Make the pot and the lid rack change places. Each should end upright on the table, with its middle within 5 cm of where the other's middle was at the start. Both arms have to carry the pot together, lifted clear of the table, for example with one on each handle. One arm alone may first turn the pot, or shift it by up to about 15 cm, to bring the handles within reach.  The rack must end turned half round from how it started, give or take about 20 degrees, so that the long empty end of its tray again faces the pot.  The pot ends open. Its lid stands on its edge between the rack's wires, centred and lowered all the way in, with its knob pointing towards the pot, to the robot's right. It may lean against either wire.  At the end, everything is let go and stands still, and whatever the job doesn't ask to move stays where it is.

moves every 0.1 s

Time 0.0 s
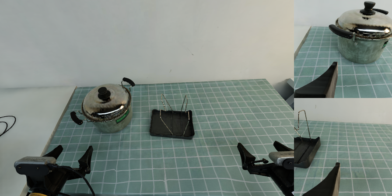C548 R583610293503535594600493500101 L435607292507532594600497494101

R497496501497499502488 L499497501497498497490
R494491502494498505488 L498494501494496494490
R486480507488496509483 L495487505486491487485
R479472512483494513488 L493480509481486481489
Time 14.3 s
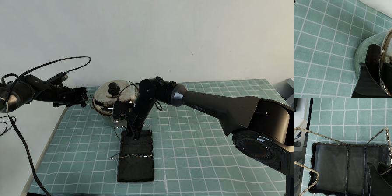C548 R475620310457589484491514599017 L424609347518583553592467521026

R498508497500499500518
R498507497
R499506498
R499505498
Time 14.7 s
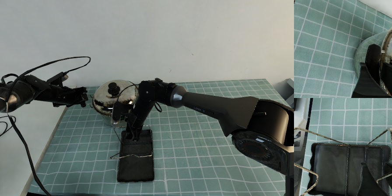C548 R475621310457589484490513599027 L424609347518583553592467521026

R500503499
hold
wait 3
R503494501500500500508
R505487502500500500508
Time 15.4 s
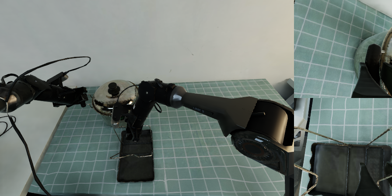C548 R475621309457589484490513599030 L424609347518583553592467521026

R512471505500500500510
R517455508500501500507
R519447519501509502506
R520449527502516503500
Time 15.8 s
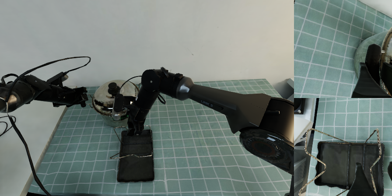C548 R477612310456588482491515598041 L424609347518583553592467521026

R519462536501526503500
R517472541499533504500
R517478546498538505505
R517481548497540507505
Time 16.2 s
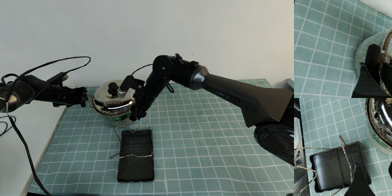C548 R482603323449586498526518595045 L424609347518583553592467521026

R520484547497541508505
R522485547496541508500
R524485547496540510500
R525485547496540511500
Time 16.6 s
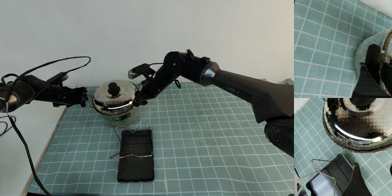C548 R488600336445582516562527573049 L424609347518583553592467521026

R527486546495539512505
R528486545495539513505
R530488542495537513500
R530489541496536513500
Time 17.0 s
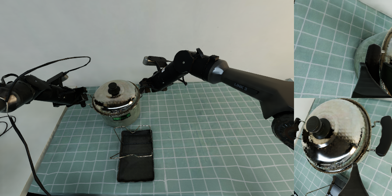C548 R495599349445577533582542539053 L424609347518583553592467521026

R526490532497528511500
R521491525499521508500
R514490515501512505500
R510490509502506502500
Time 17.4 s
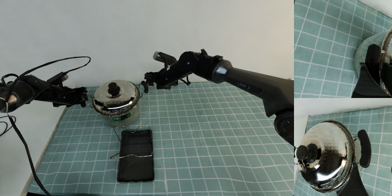C548 R499599355447574542585550520053 L424609347518583553592467521026

R508490506503503501500
R507491506503502500500
R507490506503502500500
R507490505503502500500
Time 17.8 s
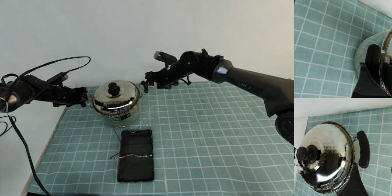C548 R500599355447574542585550519053 L424609347518583553592467521026

R505491505
R503494503
R501497502
hold
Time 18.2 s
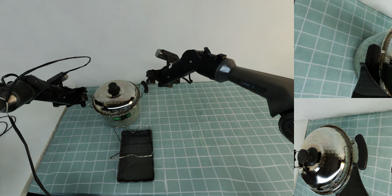C548 R501597356448573544585549519053 L424609347518583553592467521026

hold
hold
R492508506
R484517513
R475528518499499500496
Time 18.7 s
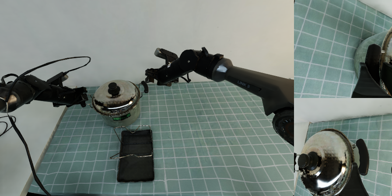C548 R499598360448572546585550519052 L424609347518583553592467521026

R470538520498498500500
R474533513498497499495
R481523507
R488512501500498500490
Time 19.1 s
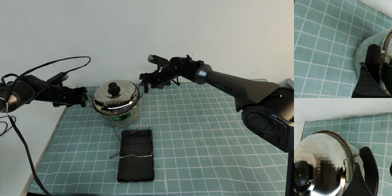C548 R494607365448573544585549519048 L424609347518583553592467521026

R492506498500499500491
R494505497500499500495
R494506496
R495507496
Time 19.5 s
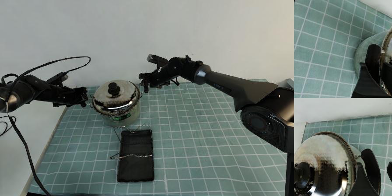C548 R493607366447572546585550519039 L424609347518583553592467521026

R495507496
R496507496498499499461
R498506497498499499461
R499504498499499500476
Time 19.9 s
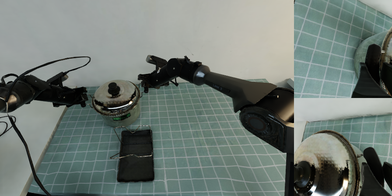C548 R492607365447572545584550520024 L424609347518583553592466521026

R499504498499499500477
R500504499499499499477
R500504499
R500504499
R499503499
R499503499
R500503499
R500503498
R500503498
R500503498
R500503498
R500503498
R500502498
R500502499
R500502499
R500502499
R500502499
R500502499
R500502499
hold
R500497500 L500497500
R500493501 L501494500
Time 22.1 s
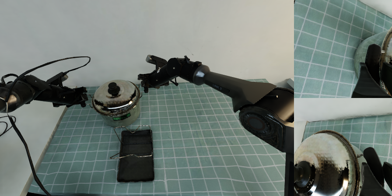C548 R492607365447572545584550520024 L424609347518583553592466522026

R502485502 L503486502
R505477503 L505477504
R515471506 L515470509
R525464511503502501490 L525465514503501501490
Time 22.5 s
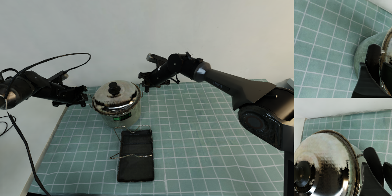C548 R494606364448575540585549518024 L426607346518586548591467524026

R540464514505503501490 L539464520505502501490
R550465515506503502490 L549465523507503501490
R559471510506503502490 L558471520507503501490
R563477505505503502490 L562477516507504501490
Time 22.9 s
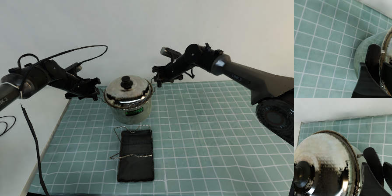C548 R510602366449576541586549516024 L441602349519587546592467523026

R565480498506503502490 L563480509507503501490
R565479494507504502490 L563480505508503501490
R563478489508504502490 L561479500510503501490
R562476486509504502490 L559478497511503501490
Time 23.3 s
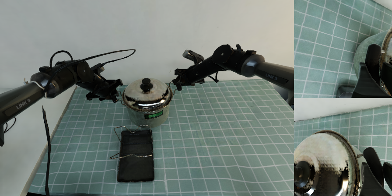C548 R531604361450577539586550512024 L462603345520588543593469521026

R557476482510504501490 L554479493512503500490
R553477479510504501490 L551480491512503500490
R547481477510504501490 L546485488512503500490
R543486477509503501490 L542490487511503499490
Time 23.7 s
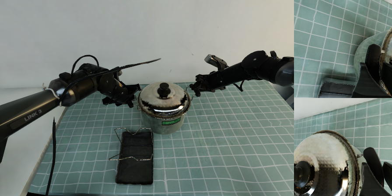C548 R546604352450576542586551510024 L477602338520588544593470519026

R536491479509503500490 L535496489510503499490
R531495481508503500490 L530501491510503499490
R523496487508503500490 L522502497510502499490
R517496493509503500490 L517503502510502498490
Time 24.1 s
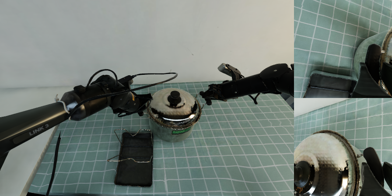C548 R557607343450574545585551510024 L487606331520587546594470516026

R512499498507503500490 L511505505509502498490
R509502500505502499490 L507507507507501498490
R507502502504502499490 L506507508505501498490
R506503501503502499490 L505506507504501498490
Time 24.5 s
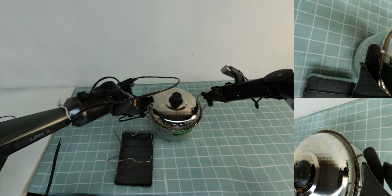C548 R558608343449572548585551513024 L488607331520584550594469515026

R506503501501503499490 L505505507504501499490
R506503500501503499490 L505505507503501499490
R506503500500503499524 L505504507503501499521
R506503500500503499524 L505504507503501499521
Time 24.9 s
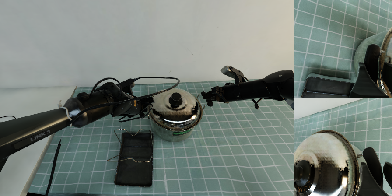C548 R558609343449571548585551514035 L488608331521584550593468515036

R506503500500503499519 L505504507503502499517
R506497503501503499500 L503503505503503501500
R506493506503503499500 L500503503502502502500
R505493505503503499500 L499503502
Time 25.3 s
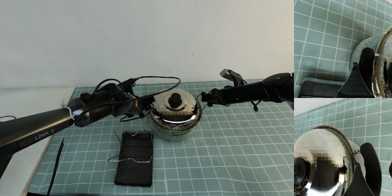C548 R558611341449573547585551513045 L490608332522582552593466514045

R504493505502502499500 L499502501
R502493504 L499502500
R501494502
R501496501
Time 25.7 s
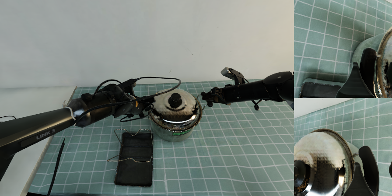C548 R559609342451572548586550512045 L489609332522582552593467513045

R500498501
hold
hold
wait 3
R504494496500500500507 L498493496500500500505
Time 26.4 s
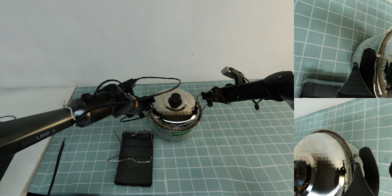C548 R559609343451572549586550512047 L490609332522582552593467513046

R507487493500500500507 L497486493500500500505
R516475483500501499509 L493473486500501501500
R521466473500501497506 L489461481500502501500
R527470458502505490508 L485461480500507504500
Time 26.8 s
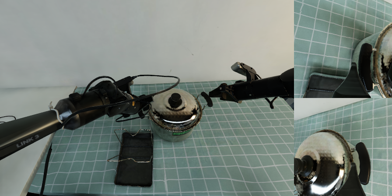C548 R564600337454572551587547512058 L487602328521583552594469512050

R530477448503508483506 L483467482499512506500
R535488441508513477509 L481481484498518509500
R540495440512516473506 L479491487497521511500
R541496446518517473506 L480496488497524511500
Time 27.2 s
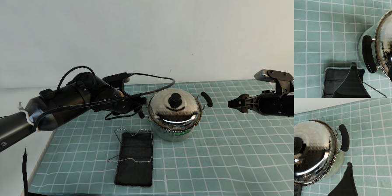C548 R575593318481574564597522503068 L481597323521587545598480493050

R540494453522515475500 L482498487497526510500
R531494467520511482500 L484498485497527509500
R521495478517507487500 L486500484497528508500
R510496490510504493500 L488501483498529506500
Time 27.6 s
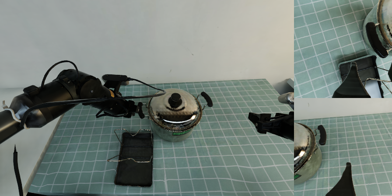C548 R585590306504560580600502494070 L476598320524591535593489464050

R504500497505502497500 L489502483498529505500
L492501483498530503496
L493501483499530501500
R499502500 L496501484500531499500
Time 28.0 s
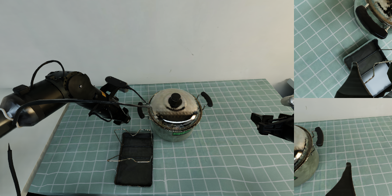C548 R586590306506558581600500492070 L473599316529592525579492439047

R499502500 L498500484500531498500
R500502500 L500500486501532497500
L500500486502532495500
L502501488503531493500
